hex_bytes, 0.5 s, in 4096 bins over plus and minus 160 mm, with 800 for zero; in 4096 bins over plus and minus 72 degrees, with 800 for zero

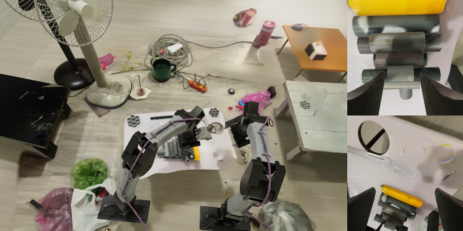R 310 855 445, 7 95 31, 37 26 -89, 86. L 70 899 417, 20 98 1, 11 -1 -99, 51. Camera 985, 2 84 55, 100 -2 0

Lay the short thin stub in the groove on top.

80080080080080080000878A7B85A18778767AC001
